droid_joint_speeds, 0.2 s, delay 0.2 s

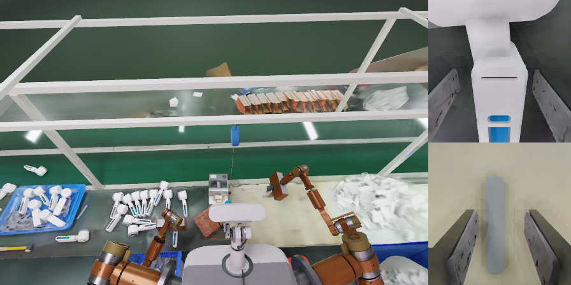R joints 161 -58 -101 -75 59 98 -66, 503 -300 31, -1 38 -92, 100 1 0, 27. L joints 43 98 -71 -115 2 126 -37, 286 295 30, 0 0 -100, 1 -100 0, 43. Camera -113 63 1297, 65 -1 -76, -3 -100 -1

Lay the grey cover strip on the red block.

[0.00, 0.00, 0.00, 0.00, 0.00, 0.00, 0.00, 0.68, 0.00, 0.01, 0.00, 0.00, 0.00, -0.02, -0.01, 0.93]
